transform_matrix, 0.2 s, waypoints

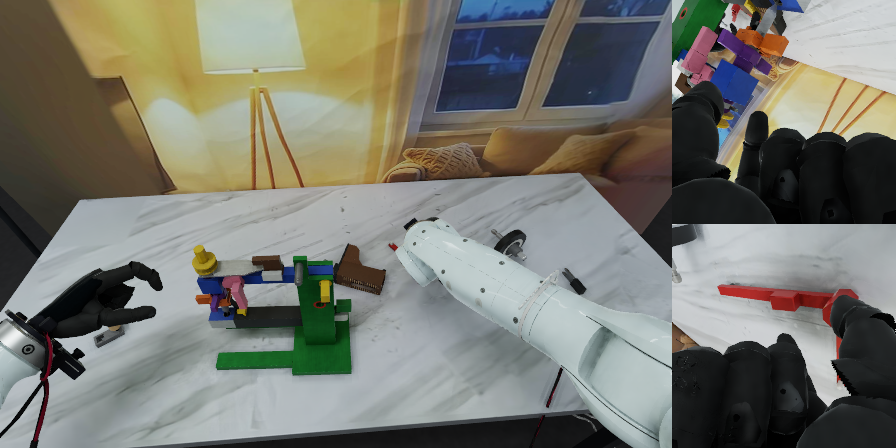R 614 -230 69, 7 -8 -99, -96 26 -9, 38, tips 8 -120 206, 23 -157 204, -1 -111 118, 8 -116 107, 22 -114 97. L 419 282 220, 5 -96 -27, 100 3 6, 29, tips -15 137 198, -4 164 191, -10 125 107, -2 127 93, 8 125 80. Camera 77 -4 704, 72 -1 -70, -4 -100 -2
right matrix: -0.262 -0.963 0.066 0.614 -0.963 0.256 -0.085 -0.230 0.065 -0.086 -0.994 0.069; gripper: 0.038; thumb: 0.008 -0.120 0.206; index: 0.023 -0.157 0.204; middle: -0.001 -0.111 0.118; ring: 0.008 -0.116 0.107; little: 0.022 -0.114 0.097
left matrix: 0.051 0.998 0.045 0.419 0.269 0.030 -0.963 0.282 -0.962 0.061 -0.267 0.220; gripper: 0.029; thumb: -0.015 0.137 0.198; index: -0.004 0.164 0.191; middle: -0.010 0.125 0.107; ring: -0.002 0.127 0.093; little: 0.008 0.125 0.080

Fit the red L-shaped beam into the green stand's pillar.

right matrix: -0.250 -0.966 0.068 0.612 -0.966 0.244 -0.079 -0.223 0.060 -0.086 -0.995 0.068; gripper: 0.040; thumb: 0.009 -0.121 0.206
left matrix: 0.052 0.998 0.045 0.419 0.268 0.030 -0.963 0.282 -0.962 0.062 -0.266 0.220; gripper: 0.032
